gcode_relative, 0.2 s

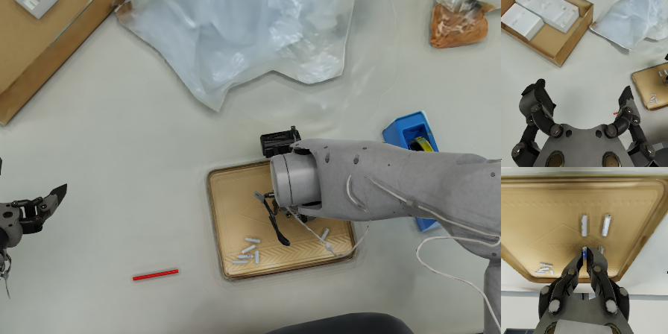R 393 -75 20, 0 0 -100, 2 -100 0, 6. L 457 340 262, 78 -22 -59, -28 -96 -1, 121. Camera 192 43 1201, 24 -4 -97, -16 -99 0

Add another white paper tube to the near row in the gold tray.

T1 G91 G1 X0.2 Y0.0 Z-1.2 A0.0 B0.0 C0.0 S2.7
